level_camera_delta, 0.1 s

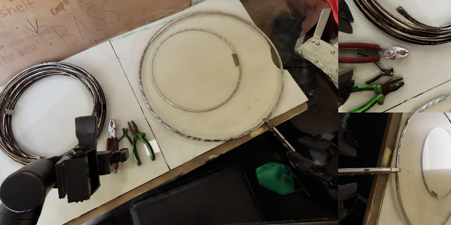R 405 719 69, -48 71 52, 73 0 68, 49. L -197 718 51, -2 96 27, 100 0 8, 63. Camera 764, -1 97 25, 100 1 0

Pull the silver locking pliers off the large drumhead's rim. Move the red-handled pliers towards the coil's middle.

R489517514500499500493 L501518502499500499499
